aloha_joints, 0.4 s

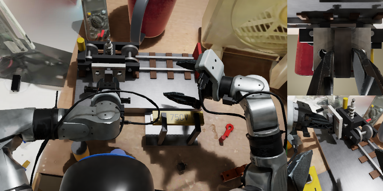R joints -44 -66 0 -2 50 46 62, 325 -137 169, 40 84 -37, 90 -43 0, 82. L joints -95 42 -80 -21 59 1 -85, 360 13 106, 87 -2 -50, 2 100 0, 20. Camera -3 -2 716, 46 -10 -88, -5 -99 9
[-1.664, 0.731, -1.395, -0.365, 1.023, 0.014, -1.475, 0.24, -0.764, -1.157, -0.008, -0.035, 0.878, 0.808, 1.089, 1.00]

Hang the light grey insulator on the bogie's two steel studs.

[-1.650, 0.724, -1.413, -0.309, 1.048, 0.006, -1.424, 0.00, -0.764, -1.157, -0.008, -0.035, 0.878, 0.808, 1.089, 1.00]
